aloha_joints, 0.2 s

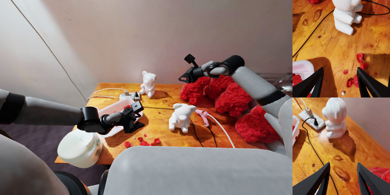R joints -24 52 -14 -121 37 52 -31, 585 -155 266, 51 55 -66, 76 -65 4, 44. L joints -83 66 -121 -118 48 -11 -5, 325 91 178, 33 -69 -64, -92 -39 -5, 53. Torso joints 635. Base. Camera 64 61 621, 69 1 -72, 2 -100 1
[-1.449, 1.158, -2.109, -2.056, 0.840, -0.198, -0.080, 0.59, -0.418, 0.914, -0.238, -2.107, 0.644, 0.915, -0.546, 0.49, 0.635, 0.000, 0.000, 0.000]

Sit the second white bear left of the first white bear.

[-1.334, 1.303, -2.093, -2.091, 0.737, -0.227, -0.057, 0.60, -0.526, 0.813, -0.341, -1.990, 0.555, 0.944, -0.606, 0.48, 0.635, 0.000, 0.000, -0.002]
